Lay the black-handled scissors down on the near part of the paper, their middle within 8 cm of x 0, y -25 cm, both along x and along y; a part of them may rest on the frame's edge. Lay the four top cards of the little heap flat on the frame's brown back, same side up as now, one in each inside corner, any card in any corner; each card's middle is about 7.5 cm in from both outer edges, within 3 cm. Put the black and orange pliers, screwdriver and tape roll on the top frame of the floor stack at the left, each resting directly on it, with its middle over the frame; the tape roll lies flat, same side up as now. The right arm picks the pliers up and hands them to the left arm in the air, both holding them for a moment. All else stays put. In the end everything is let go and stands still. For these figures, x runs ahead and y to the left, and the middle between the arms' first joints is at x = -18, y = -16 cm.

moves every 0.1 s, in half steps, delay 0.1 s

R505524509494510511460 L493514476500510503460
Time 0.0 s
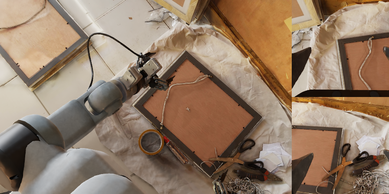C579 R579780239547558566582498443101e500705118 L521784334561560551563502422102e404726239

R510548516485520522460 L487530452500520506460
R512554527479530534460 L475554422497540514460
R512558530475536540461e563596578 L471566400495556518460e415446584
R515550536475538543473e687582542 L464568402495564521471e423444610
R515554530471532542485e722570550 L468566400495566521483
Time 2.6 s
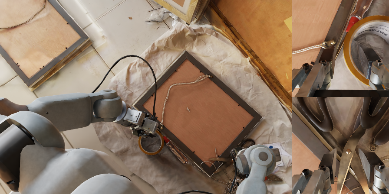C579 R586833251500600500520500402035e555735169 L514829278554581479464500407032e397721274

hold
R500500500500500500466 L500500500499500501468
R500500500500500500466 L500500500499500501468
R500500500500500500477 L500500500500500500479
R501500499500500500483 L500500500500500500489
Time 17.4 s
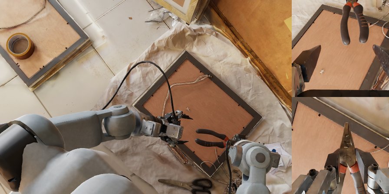C579 R578814268504598520480520404024e565729164 L543801278578563498481520404077e400726258

R473492526
R487496512
hold
hold
L520518498501500504500
L540538498500498508500
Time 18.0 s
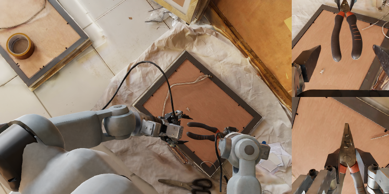C579 R573812273504598521480521404024e563731168 L543802278577563498481521404077e401727258

L555542494497496506500
L551542495
L535534497
L526526498
L514512500
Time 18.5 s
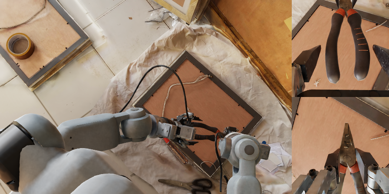C579 R573812273504598521480521404024e563731168 L553811277575566499482519404077e412733257

L507502499
L504498499
L503498497
L503498497
hold
L501498499499500501460
L501498499500500503460
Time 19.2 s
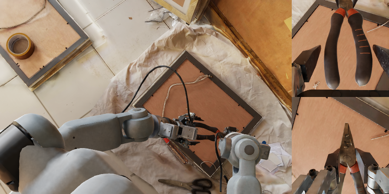C579 R573812273504598521480521404024e563731168 L554812277575566499482519404073e414734257

L503498500500500500460
L501498499500500500460
L501498499500500500460
L500498500500500500460
hold
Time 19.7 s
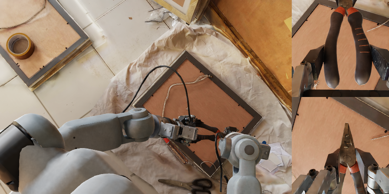C579 R573812273504598521480521404024e563731168 L554812277574567499482519404062e414734257

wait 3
R500500500500500500523
R500500500500500500523
R500500500500500500520
R500500500500500500506
hold
hold
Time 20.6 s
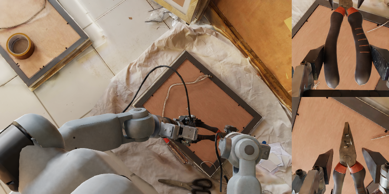C579 R573812273504598521480521404045e563731167 L554812277574567499482519404062e414734257

hold
R510478490
R522458482
R562466460503510500500 L469500508
R589488443507518502500 L440498516
R605520427507526502500 L403500543501496501490
R602536430508530503500 L390494561501494499490
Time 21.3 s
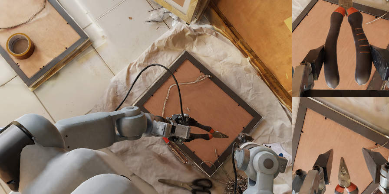C579 R585807265505597524472524407045e566727159 L546812279575567499482518403062e408730257

R599546427508532503500 L381496578501476499490
R604548423508532503500 L385496582500460497490
R599550424508530503500 L387496575497450494490
R599550424506526503500 L384498581499444496490
R579540438503516503500 L385498582496436496490
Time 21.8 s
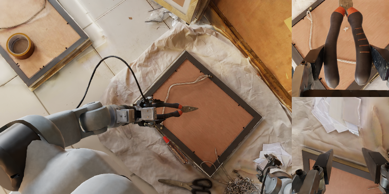C579 R609817250509594532449532420045e564723147 L518811299574564521513518402062e392718248

R563530450500510500500 L388496582497432494490
R533516474 L389496581499430493490
R513506488 L389496578497428494490
L391498577497428494490e525498443
L394496577499428493490e526506464
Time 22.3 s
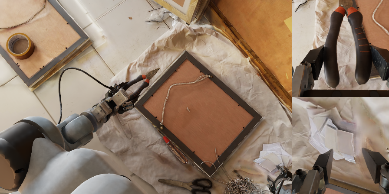C579 R619822242510594532444532423045e565722146 L489811320551562560569513429062e394714226

L394496574499428493490
L397498571497428491490
L392496575499428493490e551532487
L387494578499428493490e545538512
L389494578500432494490
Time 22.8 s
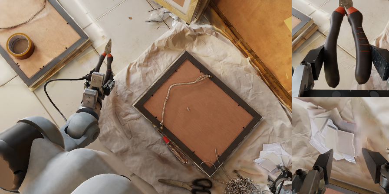C579 R619822242510594532444532424045e565722146 L460811338507562578599506487062e405719218

L385494577500434494490
L384496575497438494490e540544548
L380496574499442496490e520540570
L382498579501454499490
L382506577500462497490
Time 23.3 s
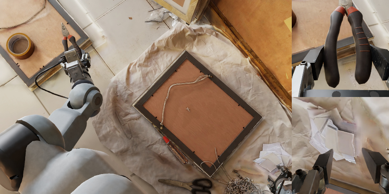C579 R619822242510594532444532424045e565722146 L431811355468564570591501541062e415729227

L380526571500478500490e469508577
L384540570501492501490e443492579
L416566542
L451584519
L484570504
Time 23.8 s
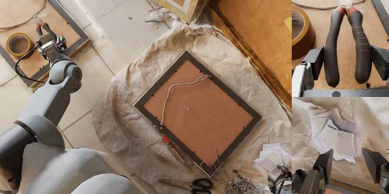C579 R619822242510594532444532424045e565722146 L407821370460564565585499553062e411731243

L491544503e494500531
L498518504e487496521
L500504506
hold
L498496504
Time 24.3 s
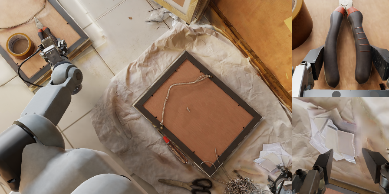C579 R619822242510594532444532424045e565722146 L406829370460565564585500553062e411732248

L498496504
L500498503
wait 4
R501522507503500494500
R504546513507498490500
R493558513503498494500
R493556507
R500538511
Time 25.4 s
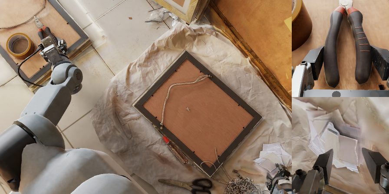C579 R621830244515593535446537424045e563724148 L405829370459565565585500553062e411732248

R501528510
R498518504
R494508503
R494504500
R494504503
